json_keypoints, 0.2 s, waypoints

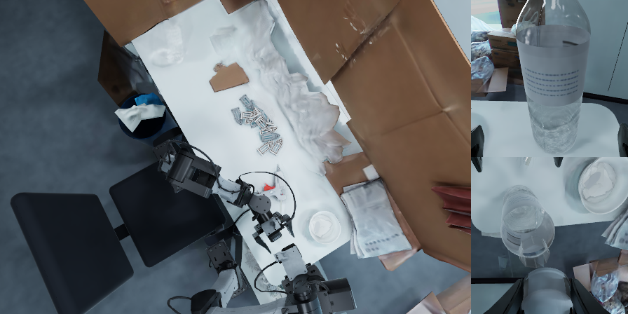R 226 -296 264, 21 -7 -97, 98 2 21, 33. L 224 -221 114, 6 -99 -16, -100 -6 1, 96. Camera 164 -9 1060, 8 13 -99, 87 -49 0
{"right": {"points": [200.0, -287.7, 380.8, 199.8, -296.4, 258.3, 251.2, -295.2, 269.4]}, "left": {"points": [217.4, -102.5, 132.8, 166.4, -224.1, 114.3, 281.9, -217.3, 113.1]}}

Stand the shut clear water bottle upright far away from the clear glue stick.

{"right": {"points": [200.7, -289.2, 378.1, 204.9, -297.5, 256.8, 243.7, -296.6, 264.6]}, "left": {"points": [217.8, -101.9, 132.8, 166.4, -223.5, 114.4, 282.3, -216.9, 113.5]}}
